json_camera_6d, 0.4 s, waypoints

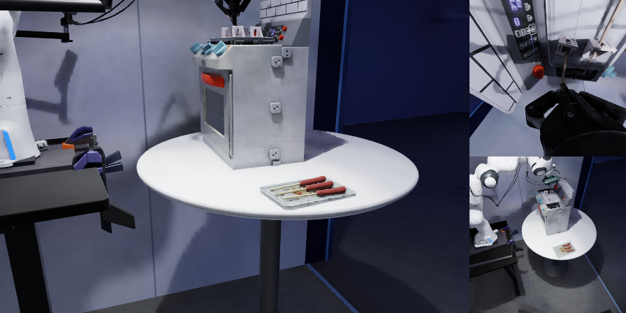R -2 -486 1317, 3 67 74, -95 25 -18, 4. Camera 367, 0 -96 -29
{"arm": {"position": [-0.002, -0.486, 1.317], "rotation": [0.304, 0.696, -0.650, -0.952, 0.247, -0.181], "gripper": 0.004}}

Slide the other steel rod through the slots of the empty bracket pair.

{"arm": {"position": [0.000, -0.483, 1.315], "rotation": [0.301, 0.695, -0.652, -0.953, 0.246, -0.178], "gripper": 0.000}}
